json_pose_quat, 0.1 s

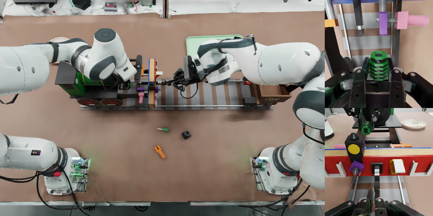R 383 -10 146, 1 82 -57, 100 0 2, 4. L 353 203 187, 0 -3 -100, -100 4 0, 31. Camera -92 21 1039, 35 1 -94, 0 -100 -1
{"right": {"position": [0.383, -0.010, 0.146], "rotation": [0.320, -0.625, -0.630, -0.332], "gripper": 0.004}, "left": {"position": [0.353, 0.203, 0.187], "rotation": [0.009, 0.691, -0.722, 0.010], "gripper": 0.031}}

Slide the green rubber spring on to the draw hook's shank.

{"right": {"position": [0.387, -0.005, 0.144], "rotation": [0.323, -0.627, -0.627, -0.331]}, "left": {"position": [0.386, 0.192, 0.151], "rotation": [0.014, 0.701, -0.713, 0.011], "gripper": 0.000}}
